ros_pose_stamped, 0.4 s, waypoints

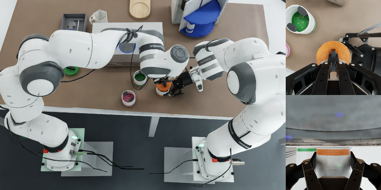R 283 -116 19, -31 86 -40, -94 -33 0, 70. L 289 -117 99, 14 7 -99, 40 -92 0, 11. Camera -187 -27 1094, 37 1 -93, 6 -100 1
right_pose: {position: {x: 0.2827, y: -0.1158, z: 0.0193}, orientation: {x: -0.684, y: 0.483, z: 0.447, w: 0.315}}
right_gripper: {position: 0.0703}
left_pose: {position: {x: 0.2886, y: -0.1166, z: 0.0990}, orientation: {x: -0.976, y: -0.205, z: -0.076, w: 0.017}}
left_gripper: {position: 0.0106}

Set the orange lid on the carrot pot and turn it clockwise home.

right_pose: {position: {x: 0.2830, y: -0.1167, z: 0.0167}, orientation: {x: -0.684, y: 0.488, z: 0.444, w: 0.312}}
right_gripper: {position: 0.0302}
left_pose: {position: {x: 0.2859, y: -0.1175, z: 0.0838}, orientation: {x: -0.976, y: -0.203, z: -0.078, w: 0.021}}
left_gripper: {position: 0.0000}
